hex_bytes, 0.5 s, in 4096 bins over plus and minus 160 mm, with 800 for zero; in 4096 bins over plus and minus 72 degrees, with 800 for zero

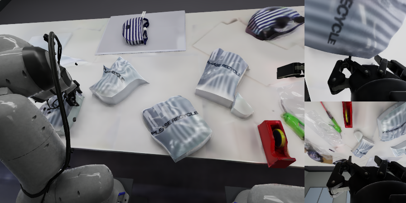R 368 429 324, 4 87 49, -100 0 7, 88. L -561 796 550, -3 100 1, -3 -2 100, 89. Camera 838, -11 84 53, 99 13 0

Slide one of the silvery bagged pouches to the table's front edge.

80080080080080080000D9178A880480280278C000
